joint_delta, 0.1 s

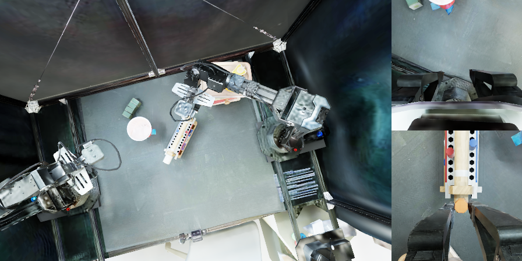R joints -42 13 0 29 82 -98, 192 -103 174, -40 26 -88, 62 79 -5, 12. L joints 19 -32 27 1 89 -5, 74 279 253, 4 -9 -99, -92 -39 0, 39. Camera 41 -83 1002, 9 -3 -100, -25 -97 0

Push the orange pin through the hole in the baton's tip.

R502503502500497502488 L500500500500500500501
